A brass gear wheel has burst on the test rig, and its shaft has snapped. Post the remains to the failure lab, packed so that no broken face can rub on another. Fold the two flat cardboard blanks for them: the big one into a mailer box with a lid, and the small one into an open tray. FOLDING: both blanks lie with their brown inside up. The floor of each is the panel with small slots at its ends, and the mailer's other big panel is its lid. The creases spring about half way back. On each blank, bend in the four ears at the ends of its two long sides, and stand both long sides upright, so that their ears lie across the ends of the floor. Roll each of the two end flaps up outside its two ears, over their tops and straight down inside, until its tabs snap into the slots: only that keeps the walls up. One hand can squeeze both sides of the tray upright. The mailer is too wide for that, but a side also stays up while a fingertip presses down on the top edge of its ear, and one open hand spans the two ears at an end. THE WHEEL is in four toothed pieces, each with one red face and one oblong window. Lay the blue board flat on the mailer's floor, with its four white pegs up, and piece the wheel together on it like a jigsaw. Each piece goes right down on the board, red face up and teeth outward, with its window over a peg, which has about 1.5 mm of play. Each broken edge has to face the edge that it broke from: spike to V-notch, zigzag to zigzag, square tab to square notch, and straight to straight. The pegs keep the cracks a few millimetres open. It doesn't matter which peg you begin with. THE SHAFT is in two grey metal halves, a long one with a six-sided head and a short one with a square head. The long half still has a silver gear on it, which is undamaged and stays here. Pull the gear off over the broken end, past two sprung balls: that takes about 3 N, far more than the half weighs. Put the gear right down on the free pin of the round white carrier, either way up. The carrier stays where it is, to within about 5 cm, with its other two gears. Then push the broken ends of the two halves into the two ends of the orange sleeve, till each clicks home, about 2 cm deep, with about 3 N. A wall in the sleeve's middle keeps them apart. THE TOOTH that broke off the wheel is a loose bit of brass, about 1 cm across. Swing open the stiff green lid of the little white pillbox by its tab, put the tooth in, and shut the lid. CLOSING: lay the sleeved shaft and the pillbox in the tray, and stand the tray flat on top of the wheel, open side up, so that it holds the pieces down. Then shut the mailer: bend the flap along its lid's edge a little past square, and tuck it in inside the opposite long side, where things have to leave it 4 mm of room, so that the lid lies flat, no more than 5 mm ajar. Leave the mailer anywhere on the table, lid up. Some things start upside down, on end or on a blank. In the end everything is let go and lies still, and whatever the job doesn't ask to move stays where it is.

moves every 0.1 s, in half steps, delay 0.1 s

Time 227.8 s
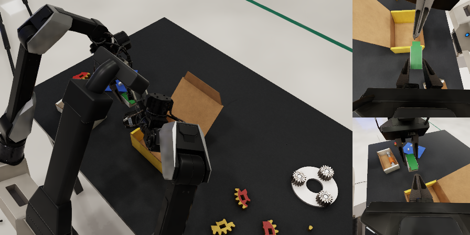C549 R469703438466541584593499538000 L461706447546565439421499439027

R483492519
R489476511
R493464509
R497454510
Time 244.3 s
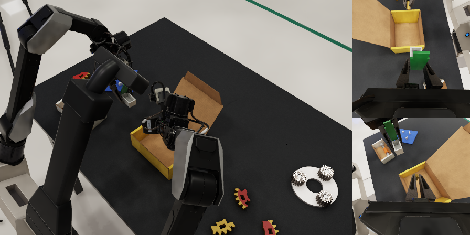C549 R486701425471556578595511528009 L461706447546565439421499439027

R439488541514492495492
R445488538512492497492
R462496525508494497492
R472502526506496498492
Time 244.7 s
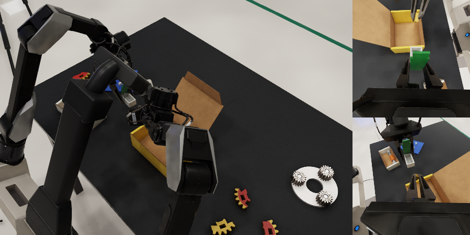C549 R474697432467549581594506534009 L461706447546565439421499439027

R476504526508496497492
R478506526508496497492
R479508520504496498492
R483504517504498498492
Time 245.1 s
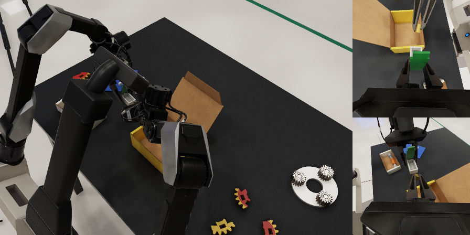C549 R470697437466545583593502537009 L461706447546565439421499439027

R487502515
R489504515504498498492
R489504515
R489504513504498498492
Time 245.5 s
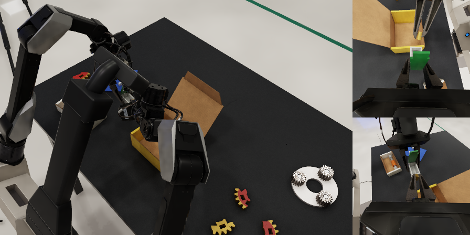C549 R467697440465543583592501538009 L461706447546565439421499439027

R489502511
R494502506
R498502504
hold
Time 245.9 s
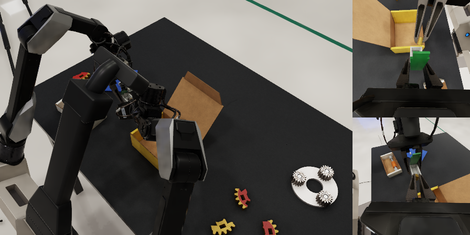C549 R465698441465542584592500539009 L461706447546565439421499439027

hold
R497504512
R495508518
R493512519
R495510512
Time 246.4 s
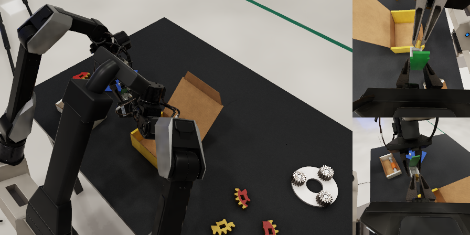C549 R464698443465541584592499539009 L461706447546565439421499439027

R497510510
R499512510
R497512512
R497514512
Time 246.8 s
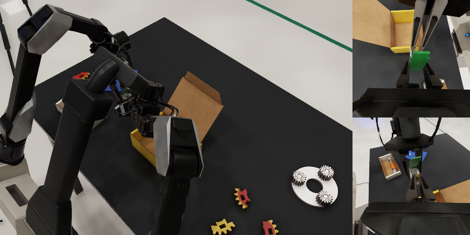C549 R464699446465542584592499539009 L461706447546565439421499439027

R497512512
R500510506
R500506502
hold
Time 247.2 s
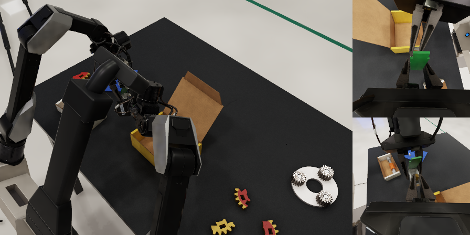C549 R463701447465542584592499539009 L461706447546565439421499439027

hold
R500502500498500498514
R500502500498500498507
hold
hold
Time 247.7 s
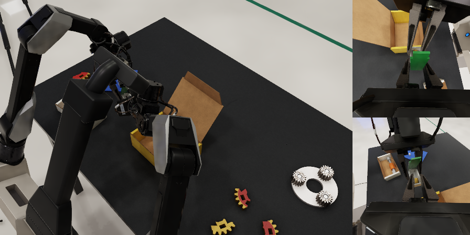C549 R463700447465542584592499539017 L461706447546565439421499439027

hold
hold
hold
R507484483
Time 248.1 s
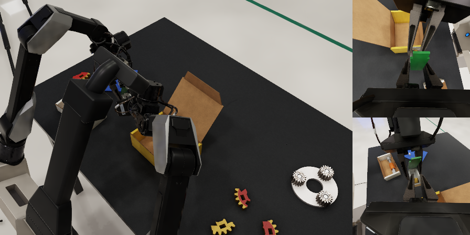C549 R463701447465542584592499539016 L461706447546565439421499439027

R513466465
R510466473
R509472489
R504488498
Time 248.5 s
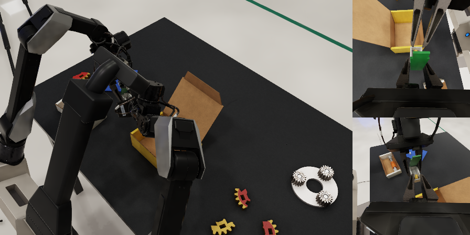C549 R464697443465543583592499539016 L461706447546565440421499439027

hold
hold
hold
R491476509500500500484
R481454517500502500484
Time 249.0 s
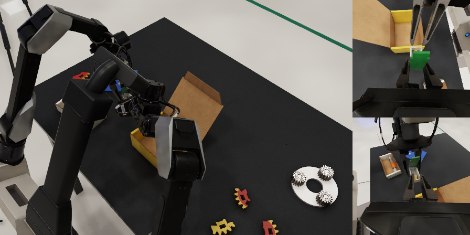C549 R464697443466544583592499539010 L461706447546565440421499439027

R478440532
R483446539
R487490537
R488524533
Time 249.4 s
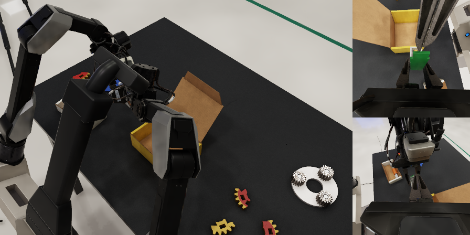C549 R462686449466542584593498538000 L461706447546565440421499439027

R498540506
R513534485
R520534470
R522534468
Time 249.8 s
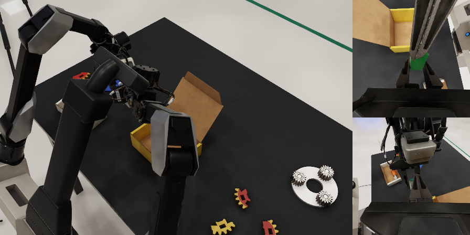C549 R461689450466541585593499537000 L461707447545566440421498439027

R518538473
R518536477
R509538485
R502540494
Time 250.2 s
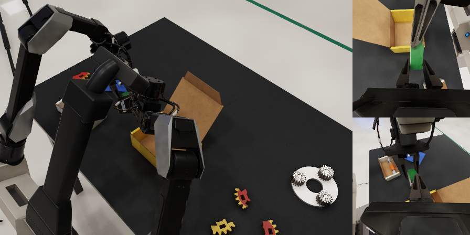C549 R465696445467542584593499537000 L461706447546565439421499439027

R498534498
R498538498
R498530496
R498518496
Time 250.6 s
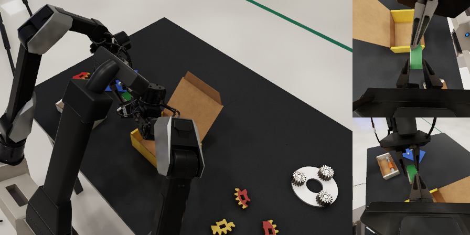C549 R466700445467541585593499537000 L461706447546565440421499439027

R498514496
R498514496
R508488467
R519460436
R516464449
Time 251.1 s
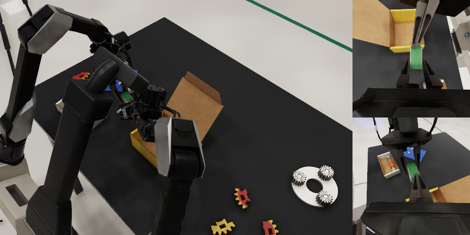C549 R466701442466543584592499538000 L461706447545565439421498439027

R515468483
R506482500
R502492502
R502494502
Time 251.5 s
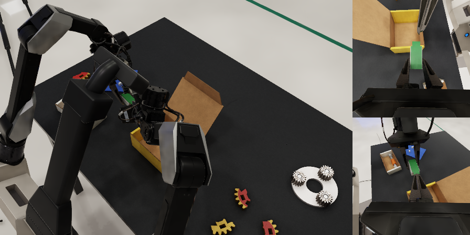C549 R468697437466543583592499538000 L461706447546565439421499439027

R502494502
R500494502
hold
R523508484494500498540 L475502514502496502490
R548520466486502497540 L452502524504492506490
R563520459484502495540 L438500527505488510490
R559514457486502495533 L435508519507490508490
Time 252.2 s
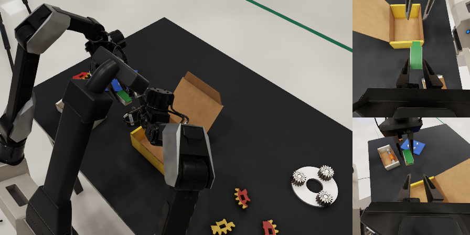C549 R473700433467549581593500538038 L456707450546568443423499437027

R557514460486502495520 L431522515507490508490
R557516458486502495508 L429530511505488508490
R538508473492502497500 L454520505502492506490
R536508473492502497500 L454520503502492506490
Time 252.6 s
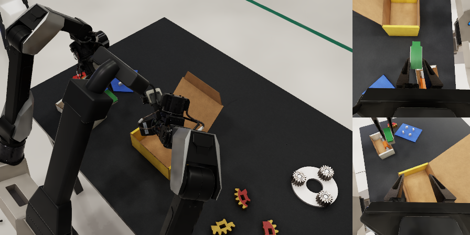C549 R484704426471559575593500536064 L443710454547572449427498432027

R543514465488500497500 L442526508506492506490
R557520458484502495500 L429532509505488510490
R536508473490502497500 L454520505502492506490
R534508475492502499500 L454520505502492506490
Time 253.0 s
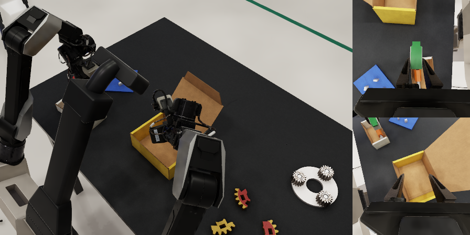C549 R492708419473566570594501535064 L433715456546576454431499428027

R544514467490502497500 L442526508504492506490
R553518462486504495500 L434530509503488508490
R536508473490502497500 L454522503500490506490
R529506480492500499500 L462520503500492504490
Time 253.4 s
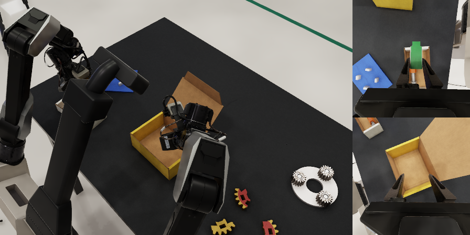C549 R500711413475573564594502534064 L423719458546579460434500425027

R527506482494500498500 L464520503502494504490
R529508480494502496500 L464518503500492504490
R523504484 L470514502498494504490
R517502487496500500500 L476512500498494504490
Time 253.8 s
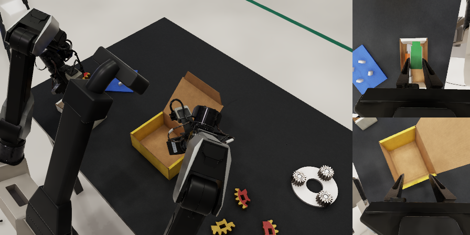C549 R505713409477576561594502533064 L417722459546581463436501423027

R513504489 L482512499
R512504493498500498500 L484510499
R512504493498502498500 L484510499498496502490
R511502491496502498500 L482510497
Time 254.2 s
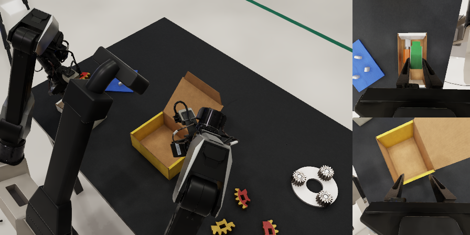C549 R508714407477577559594502533064 L413724460545582464438501422027

R511502489 L484508499500496502490
R508500495 L490506499
R504500498 L494504496
L496502496
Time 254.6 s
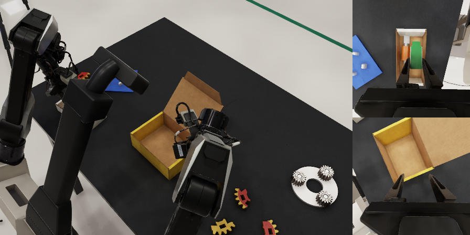C549 R509714406478579558595502532064 L411725460546582466439501421027

L498502496
L498502496
L498502496
hold
hold
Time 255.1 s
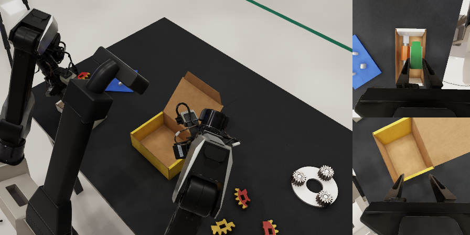C549 R509715406479579558595502532064 L411725460546582466439500420027

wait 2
R523508482492500499500 L494504504500502500490
R547518464486502495500 L491506509500502498490
R557522462484504495500 L489508511
R553522462484504495500 L491512511498500498490
R555524462484504495500 L495516508
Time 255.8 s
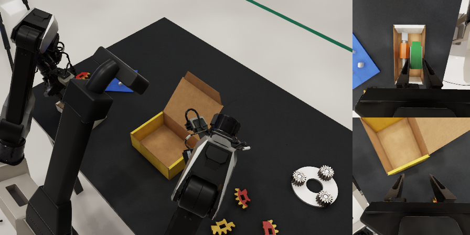C549 R517717400481583552595502532064 L409727461545582465438500421027

R553526462484504495500 L496516506
R555528460482504495500 L498524504
R555528460482504495500 L500530500
R555528462484504495500 L502532498
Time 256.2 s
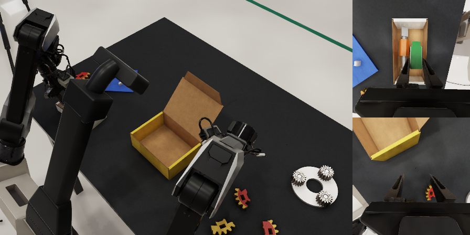C549 R529722391486590541596501529064 L408731462545582465438501421027

R553528460484504495500 L504528496
R555528460482504495500 L504524496
R551526462484504495500 L504520496
R534520477488502497500 L502512498
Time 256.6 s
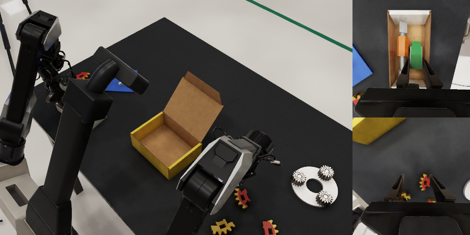C549 R540726383491594532596500527064 L408736462545582465438501421027

R527518480490502499500 L502504498
R527516482492502499500
R527516480490502499500
R521514484492502499500
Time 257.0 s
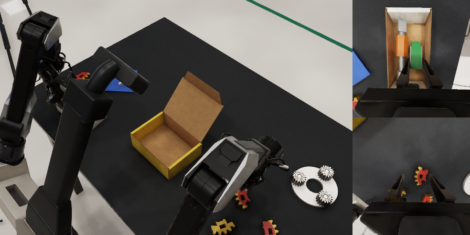C549 R546728378493596526597500526064 L408737462545582465438500421027

R517512487494502498500
R515512489494502498500
R513510491
R513510491496500498500
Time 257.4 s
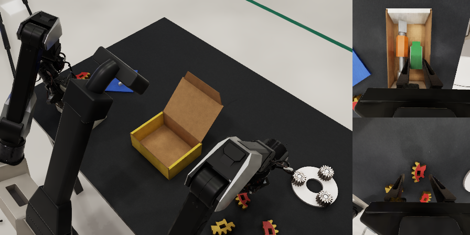C549 R549730376494597523597500525064 L408737462546582465438500421027

R513508489494500498500
R511508491
R508508495
R502506498
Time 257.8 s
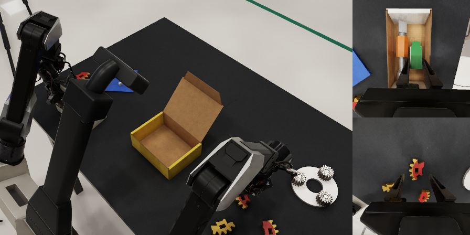C549 R551731374495598521597500525064 L408737462546581464438500421027

R500504500
hold
hold
hold
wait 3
